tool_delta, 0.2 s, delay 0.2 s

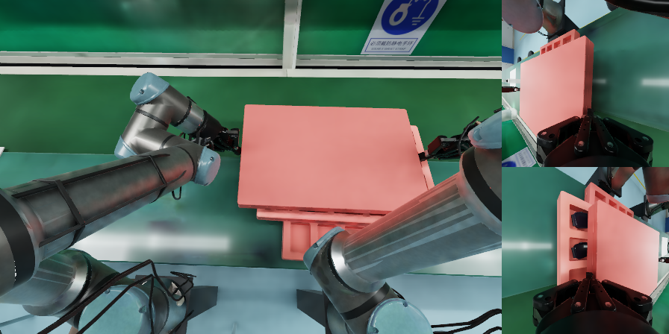R 482 638 329, -57 82 4, -82 -57 4, 0. L -57 637 359, 57 82 -3, -82 57 3, 0. Camera 754, -2 90 43, 100 3 0

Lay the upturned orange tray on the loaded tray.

R516481486499500501500 L512473516501500501501
